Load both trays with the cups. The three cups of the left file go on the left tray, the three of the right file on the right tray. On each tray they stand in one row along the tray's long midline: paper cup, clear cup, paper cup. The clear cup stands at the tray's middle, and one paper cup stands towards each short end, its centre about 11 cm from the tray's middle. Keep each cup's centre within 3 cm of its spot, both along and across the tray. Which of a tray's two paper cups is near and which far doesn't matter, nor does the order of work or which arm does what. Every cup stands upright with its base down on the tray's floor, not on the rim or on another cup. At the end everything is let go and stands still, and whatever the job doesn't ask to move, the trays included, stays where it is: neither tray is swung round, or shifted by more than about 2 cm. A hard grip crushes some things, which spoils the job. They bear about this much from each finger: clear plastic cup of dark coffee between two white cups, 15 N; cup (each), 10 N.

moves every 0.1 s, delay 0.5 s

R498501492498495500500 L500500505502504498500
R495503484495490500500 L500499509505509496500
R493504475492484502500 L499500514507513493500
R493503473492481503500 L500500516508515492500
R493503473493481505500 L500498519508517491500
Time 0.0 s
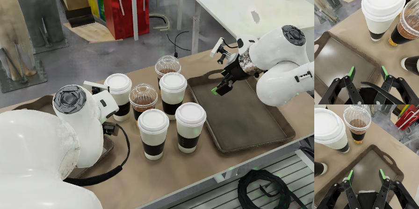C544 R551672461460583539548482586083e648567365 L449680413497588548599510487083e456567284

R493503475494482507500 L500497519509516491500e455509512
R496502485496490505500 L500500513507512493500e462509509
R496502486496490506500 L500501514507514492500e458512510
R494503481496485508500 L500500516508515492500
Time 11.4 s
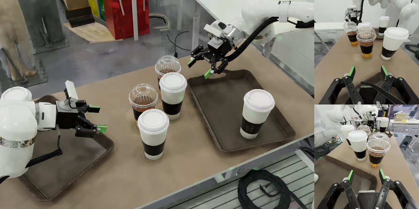C544 R530676484430542442436501577083e661617442 L461677427585542532536500407083e389606295

R500499499 L498499500
hold
hold
hold
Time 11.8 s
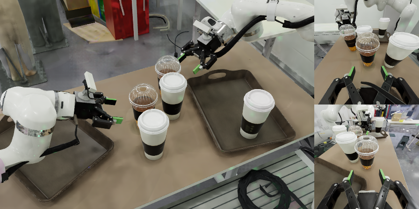C544 R523676489430542443437501578083e654620445 L470676432586542529532500405083e389608304

hold
hold
R490506492 L512505504
R480511484 L524510507
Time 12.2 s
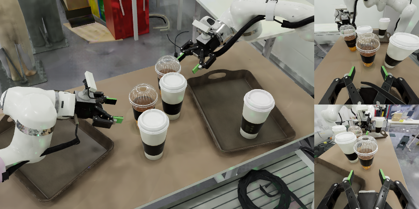C544 R523676489430542442437501578083e653621445 L469676432586542529532500405083e389608305

R471513477 L535513512
R470510478 L536512513
R477505482 L528507511
R482503486 L521504509
R488501490 L514501507
R489500492 L512501505
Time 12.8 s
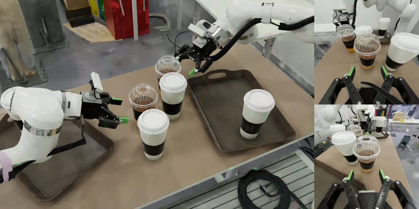C544 R516679483430542442437500577083e651621445 L478679434586542529532500405083e390610309

R493499496499501500491 L507501504500500500490
R496499498499501500491 L503501502500500500490
R500499499500500500493 L500500501500499500494
R500500499
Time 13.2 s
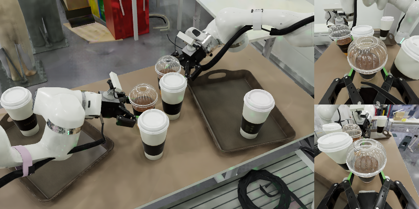C544 R507681476430543443437500577083e647621446 L488681438586542529532500405083e392611317

R501495502e503503501 L498496499
R502490505e503502501 L495491498
R503481508 L492481497
R504475509 L491475496
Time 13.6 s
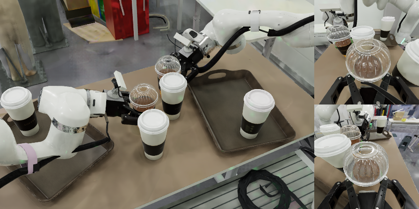C544 R505681475430542443437501578075e646621446 L490681439586542529532500405073e393612319

R502474506 L494475496
R501475503 L497477497
R500485500 L501486499
R500493500 L501494500
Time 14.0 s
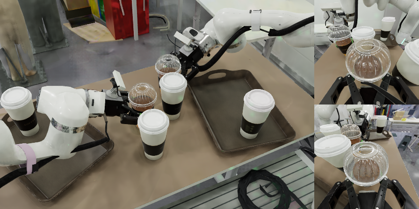C544 R506678477430543443437500578075e647621446 L488678439586542530533500405074e393610317

R500498500
R499497500
R499496500 L501498500
R499496500 L500498500
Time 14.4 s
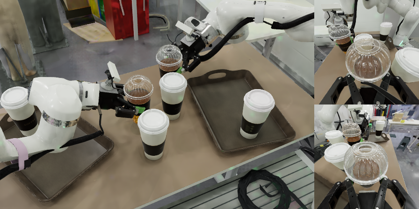C544 R507670478430543443437500578075e647619445 L486670438586542529532500405074e393607313

R499497500
hold
hold
hold
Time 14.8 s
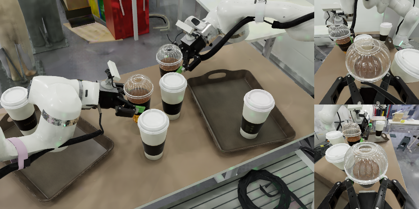C544 R507670478430543443437501578075e647618445 L486670438586542529532500405074e393606313

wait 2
R513496498 L486497495500496500500
R525492495 L472495489500492500500
R541489491 L456493480500488501500
R547488487 L451492476499487501500
R548494483 L449492477500486500500
R549498481 L449494478500486500500
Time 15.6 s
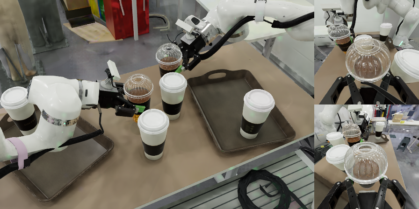C544 R507669478430542443437501578075e650617444 L485669438585542531534500406074e393605309

R548503479 L448497478500485500500
R548504479e544493476 L449498478500486500500
R547508478e542496475 L449501479500486500500
R547511478 L448505481500486500500
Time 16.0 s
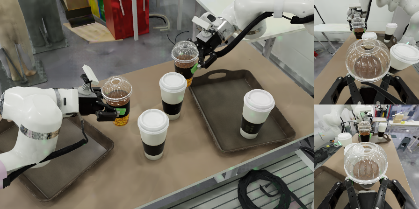C544 R526665474430542443437501578075e664611438 L464666430578542547552500415074e391603291

R544513476 L449509484500486500500e503510467
R542513474 L449512486500487500500e501512473
R534514475 L453515494500489499500
R529514478 L456515499500492500500
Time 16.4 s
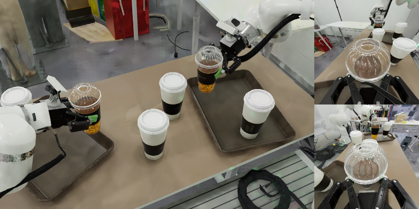C544 R546666466430543443437501578075e680607429 L440666421565542563570500428074e392602271

R518517485 L470516505501495500500
R512519490 L479519505500497500500
R504518496 L492520504
R501515498 L497516503
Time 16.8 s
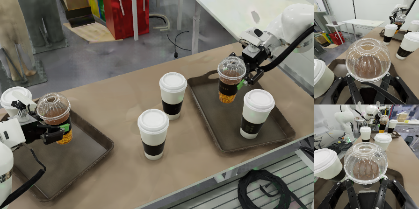C544 R564671457430542443437501578075e693606418 L418671415551542575583499444074e393605260

R499509499500501500509 L500507502500500500509
R499505499500500500509 L499504501500500500509
R500505499500500500507 L499502500500500500506
R501504499 L500503500
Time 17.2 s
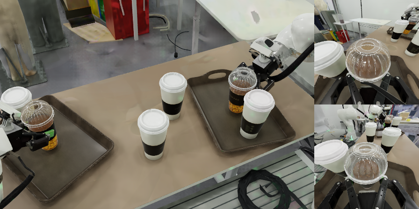C544 R569678452430542443437501578075e698606413 L408678415547542577586500448074e391608259

R501504500 L500503499
R501504500 L500503499
R500503499 L501502500
hold
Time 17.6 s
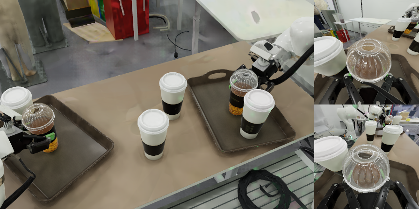C544 R569679452430542443437500578083e698607414 L408680416547542578586500449083e390610260

hold
hold
hold
hold
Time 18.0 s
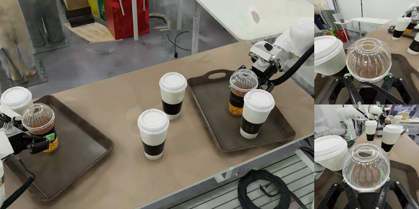C544 R569680452430542443437501578083e698607414 L408680416547542578586500448083e390610260

R508499507 L493499490
R517498514 L488498480
R524495521 L486496465
R525494523500498500500 L489494459500502500500
R514496525500495500500 L502497460500503501500
R506498527499493500500 L513500464500504501500
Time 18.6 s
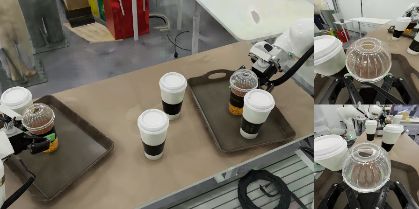C544 R570680453429542443437500578083e698607414 L408680416547542578586500449083e391610257

R488501530499491499500 L532502471499507500500
R479502532499490499500 L542500475500509500500
R467500527499490500500 L551499486500511500500
R461500522499492500500 L558499493500512500500
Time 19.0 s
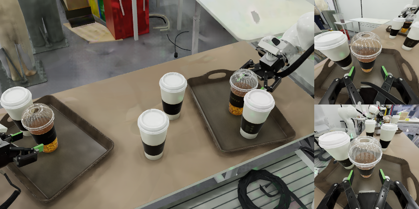C544 R579678462431543442436500577083e697609416 L403679400548542577585500447083e398609246

R455499511500494499500 L560498503500514500500
R451497502500495499500 L558498508500514501500
R449496493500496500500e469514518 L558498511499514500500
R450497491e473514515 L558498512499513500500
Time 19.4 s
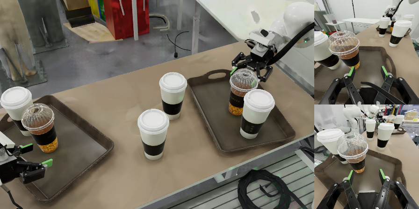C544 R571679474439542433426500567083e686615430 L420679390558542570577500437083e403608240

R453497488500499500500 L555499512500512500500
R456495486500498500500 L554499513500512500500
R461495488 L546499512500510500500
R467497491 L538499511499508500500
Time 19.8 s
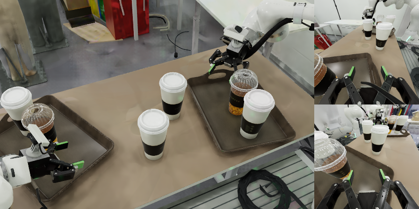C544 R549679475445543428421501561083e670620441 L446678392571542556562500421083e399607247

R479498494 L526500507499506500500
R484497495 L519501505500505500500
R491496498 L508501503
R497497500 L502501500
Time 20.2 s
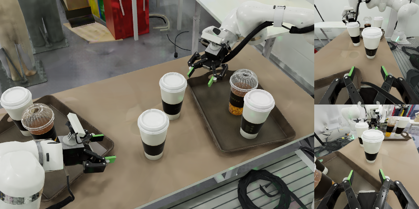C544 R530678468447543427419500559083e660624445 L469677397580542542546500411083e391607262

R501498501
R501498501
R500498499
R500498500
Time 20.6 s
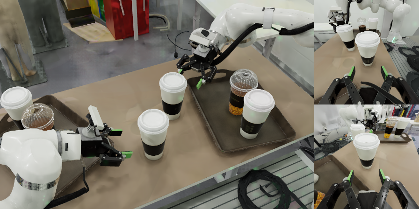C544 R523678466446542427419500559083e655624446 L478677399583542536540500408083e388607272

R501498500
hold
hold
hold
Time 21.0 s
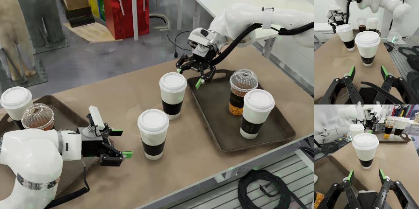C544 R523678466446542427420501560083e655625446 L478677399583542537540500408083e388607273

hold
R492505490 L512506505
R484510479 L524512511
R477513471 L534515517
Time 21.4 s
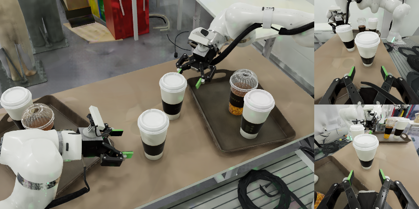C544 R523677466446542427420501559083e654625446 L478677399583542536540500408083e388607275

R477512471 L536513520
R482507477 L527507516
R485504481 L521504512
R489501486 L514501508
R491501489 L512501507
R495501494500500500489 L508501506500499500489
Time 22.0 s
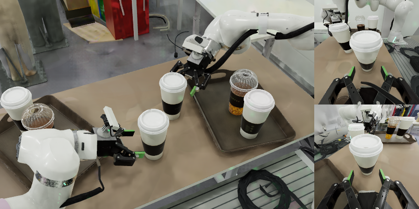C544 R515681456447542427419501559083e652624446 L490682404583542536540500408083e386609286

R497500497500500500489 L504501504500499500489
R499500500500500500491 L501501502499500499493
hold
R500495501 L499495500
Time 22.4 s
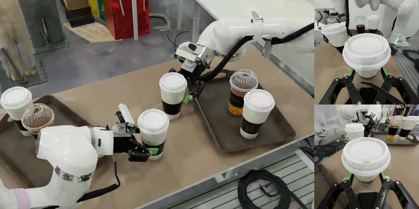C544 R510683449447542427419501559083e651624447 L497683407583542536540500408083e386611297

R501490502 L498489500
R503482504 L496482498
R504478504 L495479497
R502478503 L497478498
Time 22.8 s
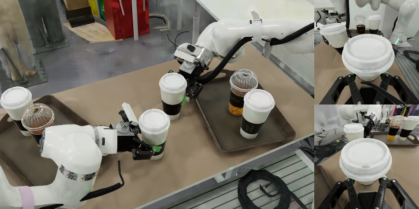C544 R510683448447542427419501559072e650624446 L498683408583542536540500408072e386611298

R501480501 L499480499
R500489500 L500490500
R500497500e502504501 L500497500
Re502506502
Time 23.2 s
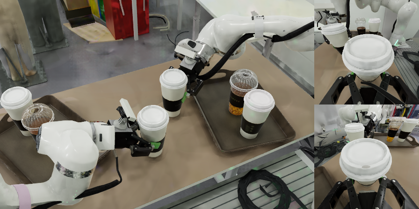C544 R511676450447542427419501559072e651622446 L497677408583542536540500408072e387608295

hold
hold
hold
hold
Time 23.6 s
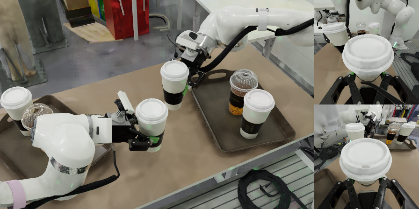C544 R511671450447542427419501559072e652620445 L497672407583542536540500408072e388605291

hold
hold
R509497507 L484497497500497500500
R519493513 L468493492500494500500
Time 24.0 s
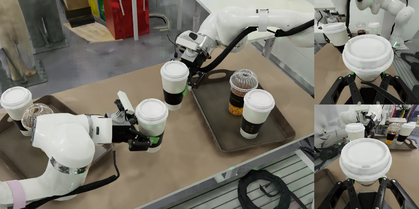C544 R511671450447542426419501559072e652621445 L497672407583542536540500408072e388605291

R531490521500501500500 L450489484501492500500
R536490523 L445487479500492500500
R537492524500501500500 L443487481500492500500
R538494525 L444488482500492501500
R539498526500501500500 L444490483500491501500
